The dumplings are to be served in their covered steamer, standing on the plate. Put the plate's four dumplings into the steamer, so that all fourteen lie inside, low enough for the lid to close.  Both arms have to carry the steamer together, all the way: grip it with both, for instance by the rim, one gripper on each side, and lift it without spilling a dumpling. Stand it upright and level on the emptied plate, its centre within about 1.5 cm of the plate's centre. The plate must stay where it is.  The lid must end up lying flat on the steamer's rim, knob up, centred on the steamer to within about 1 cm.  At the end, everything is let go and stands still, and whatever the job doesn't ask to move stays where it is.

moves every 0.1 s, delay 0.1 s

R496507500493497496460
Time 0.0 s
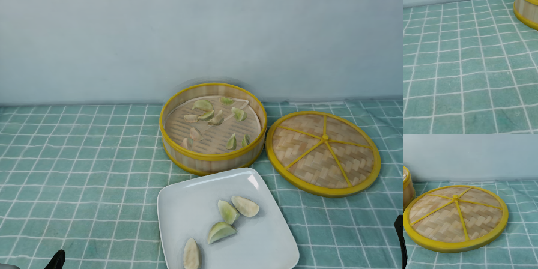C546 R576591294502520598600499498100 L433601292507542591598512487100

R493515500487493492460
R490520499482490489471
R490520499481489487490
R491517499481489486500
R491515500481489486500
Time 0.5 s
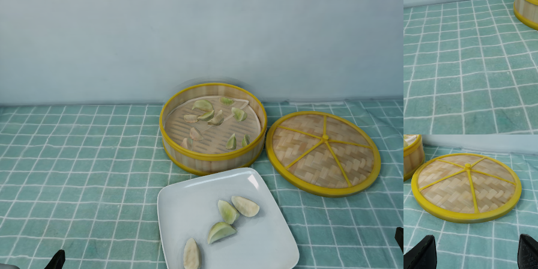C546 R572598294495539592599491509056 L433601292507542591598512487100

R491511501483487485500
R490509501484486484500
R489506502485484484500
R489505502484484484500
R487503503485483485500
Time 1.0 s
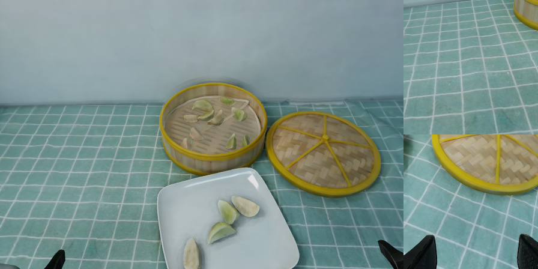C546 R568603294490561578592476531056 L433601292507542591598512487100

R485503503485482487500
R483502505486481487500
R482501505487481487500
R482499507488482487500
R482499507488481487500
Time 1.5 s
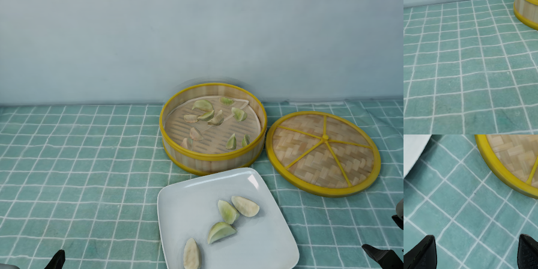C546 R561603296484579559575471559056 L433601292507542591598512487100

R481499509489480487500
R479499510489479487500
R476499511489479488500
R475500511489479488500
R473501511490478489500
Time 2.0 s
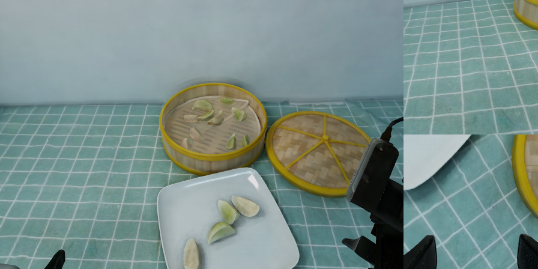C546 R554602300485589544552470580056 L433601292507542591598512487100

R471502511491478489500
R469504511491477490500
R468504511491477490500
R466505511491477490500
R464506510491477491500
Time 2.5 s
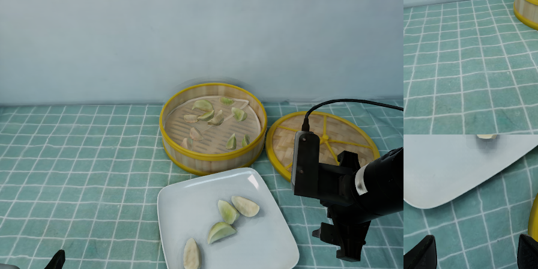C546 R541604305488595527521476595056 L433601292507542591598512487100

R462508509491477491500
R461510508492476492500
R460512507492476492500
R459513505492476492500
R473509502494484494500
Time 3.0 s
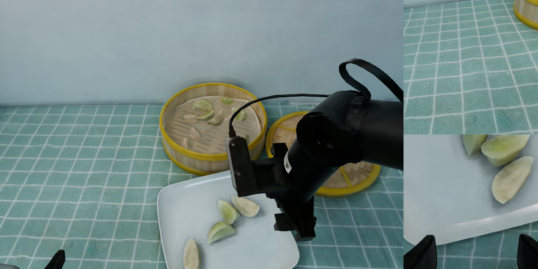C546 R525607311492599514487485598056 L433601292507542591598512487100

R475510500495485495500
R476511499495485496500
R474511500495484496500
R482508499496489497500
R485506499497491497500
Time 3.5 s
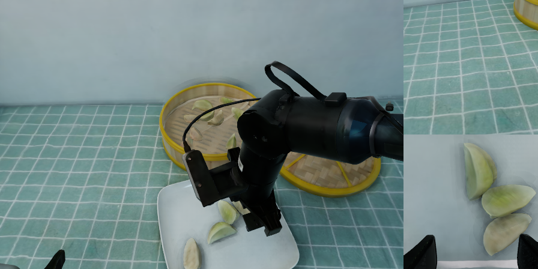C546 R514611312495600506466492594056 L433601292507542591598512487100

R487506499497492497500
R487506499497492498500
R488506498497492498500
R490505498497493498500
R491504498498494498500
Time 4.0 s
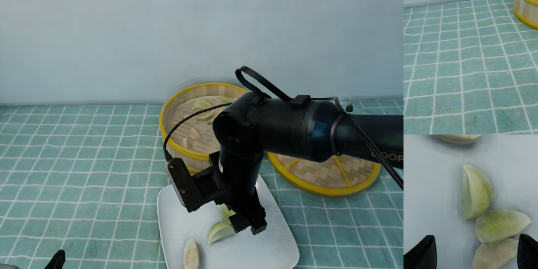C546 R508614313497600503456496590056 L433601292507542591598512487100

R492504498498494498500
R492504498498495498500
R493503498498495498500
R496502498498497498500
R498501498498498499500
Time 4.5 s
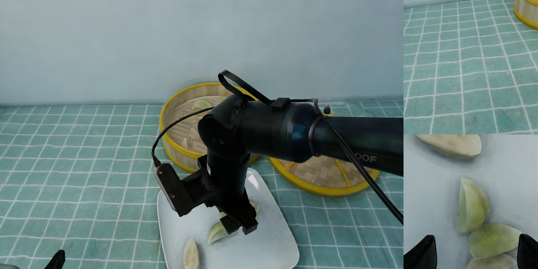C546 R505615313498600502451498587056 L433601292507542591598512487100

hold
hold
hold
R500511498498497499500
R499521497498496498500
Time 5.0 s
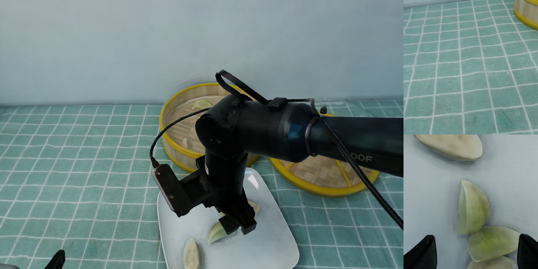C546 R505615312499600501451498587056 L433601292507542591598512487100

R499526498499497499500
R500527498
R499526500
R499524500
R499520500
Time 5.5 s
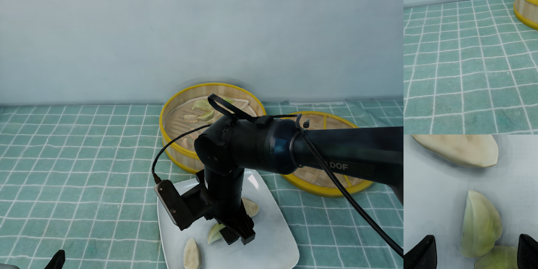C546 R505624311501600499449501586056 L433601292507542591598512487100

R499517500
R499511500500499500495
R500506500500499500495
R500503500500499500492
R500502500500499500492
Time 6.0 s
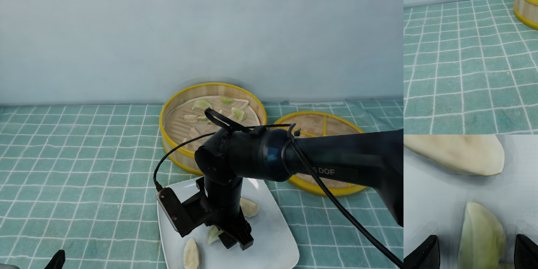C546 R505629311501600499448502586050 L433601292507542591598512487100

R500502500500500500492
R500502500500500500492
R500502500500500500492
R500502500501500500492
R500501500500500500492
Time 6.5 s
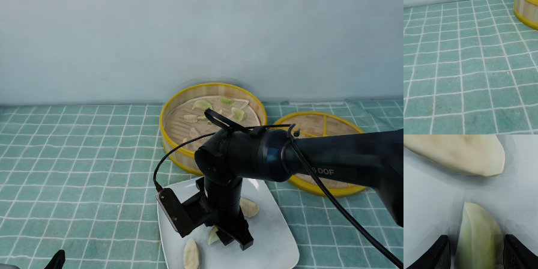C546 R505629311501600499448501585035 L433601292507542591598512487100

R500501499500500500492
R501501499500500500492
R501500499500500500492
R501500499500500500495
R501500499500500500495
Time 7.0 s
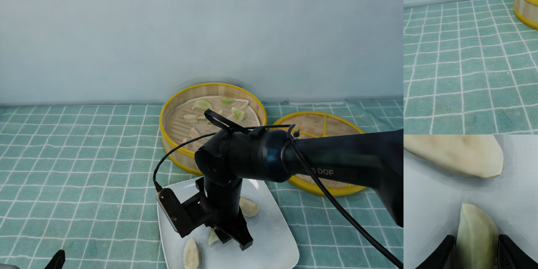C546 R505629312500600499448501585029 L433601292507542591598512487100

R501489500500500500506
R501477500
R500462504
R499449509
R498459508
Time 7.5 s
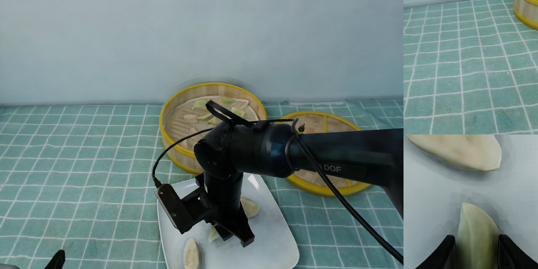C546 R505624312501600499448502585029 L433601292507542591598512487100

R500474505
R501488503
R501492503
R501492504
R500492504
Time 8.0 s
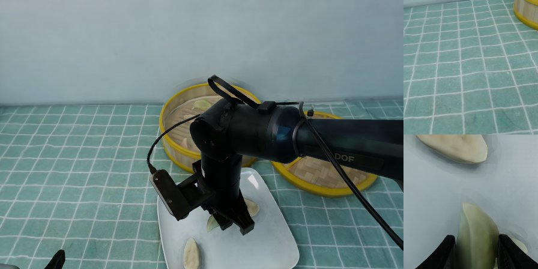C546 R504618313501600499447501585029 L433601292507542591598512487100

R500493503
R500495501
R500497500
hold
hold
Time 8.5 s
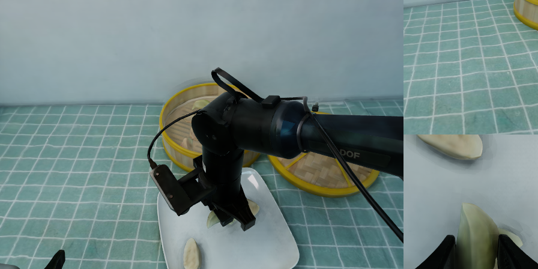C546 R504616313500600499448501585029 L433601292507542591598512487100

hold
R499494511501507502500
R499488521502515505500
R500484528502522506500
R501484530502525507500
R500485531502526507500
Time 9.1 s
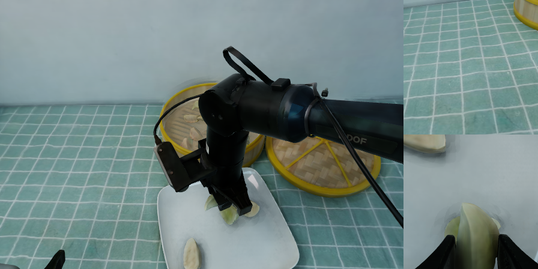C546 R504610321494600503464495593029 L433601292507542591598512487100

R500487533501526507500
R500491533501526507500
R500495533501525507500
R500499533501525507500
R499501534501525507500
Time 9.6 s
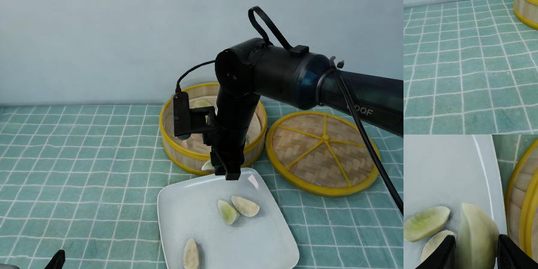C546 R505604335486598510499490599029 L433601292507542591598512487100

R499503535501526507500
R498503537502526507500
R497503539503526508500
R497503540503526508500
R498503541503526508500
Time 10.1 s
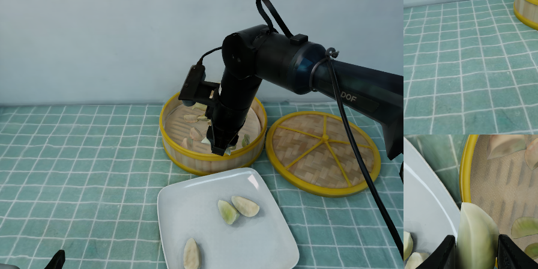C546 R505604347482597517530489595028 L433601292507542591598512487100

R499502541503526508500
R499504538504526508500
R500505535504526508500
R500512532504521506500
R500517530503517505500
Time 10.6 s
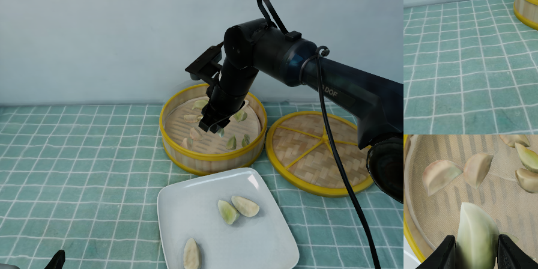C546 R504605361479594527564492576028 L433601292507542591598512487100

R500527523503510502500
R500531516503505501500
R500527511503502500500
R500526507
R501523506
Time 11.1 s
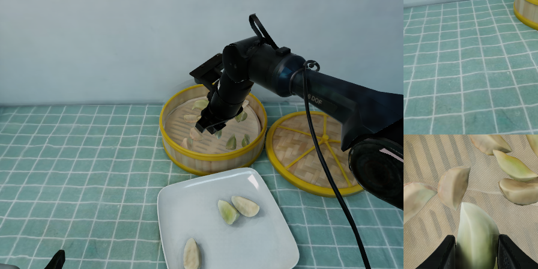C546 R504613366479593530570493571028 L433601292507542591598512487100

R501521505
R501519505
R501517504
R502515504
R502514504
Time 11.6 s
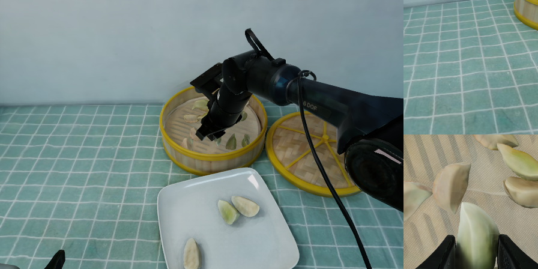C546 R504619366479593530570493571028 L433601292507542591598512487100

R502515504
R501516504
R501513504
R501510503501501499514
R502508503501501499513
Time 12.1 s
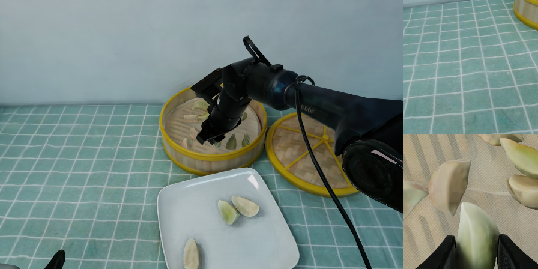C546 R504622366479593530570493571033 L433601292507542591598512487100

R502507503501501499508
R501507503
R501507503
R501507502
R501505501
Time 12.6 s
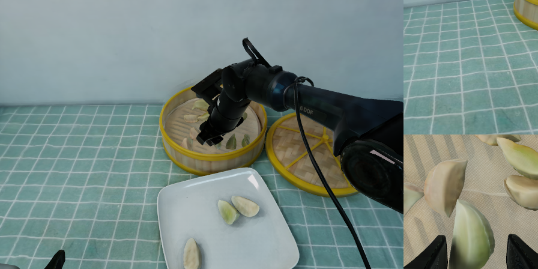C546 R504623367480593531571492570041 L433601292507542591598512487100

R500502500
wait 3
R500484499
R500469499
R500454497
R499443494
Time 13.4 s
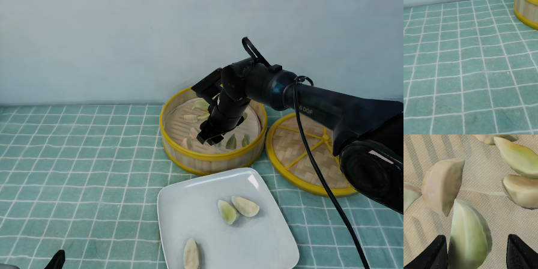C546 R504621367481593531571491570041 L433601292507542591598512487100

R498452483498503500513
R496465473495507500513
R494482462493510499507
R492493455492511499500
R493499454492511498500
